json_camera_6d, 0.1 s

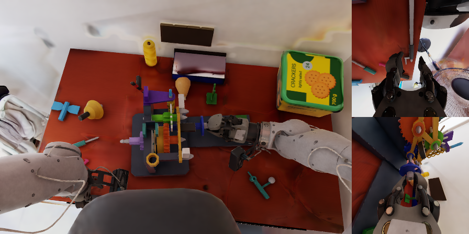R 103 27 812, -97 -14 18, -1 -74 -67, 18. L -246 226 771, 0 47 88, -3 88 -47, 36. Camera 852, 0 -37 -93
{"right": {"position": [0.103, 0.027, 0.812], "rotation": [-0.225, 0.659, -0.718, -0.015, -0.739, -0.674], "gripper": 0.018}, "left": {"position": [-0.246, 0.226, 0.771], "rotation": [0.999, 0.028, -0.018, -0.033, 0.884, -0.467], "gripper": 0.036}}

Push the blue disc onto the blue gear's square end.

{"right": {"position": [0.102, 0.029, 0.812], "rotation": [-0.221, 0.670, -0.709, 0.009, -0.726, -0.688], "gripper": 0.000}, "left": {"position": [-0.247, 0.226, 0.771], "rotation": [0.999, 0.029, -0.018, -0.034, 0.884, -0.467], "gripper": 0.037}}
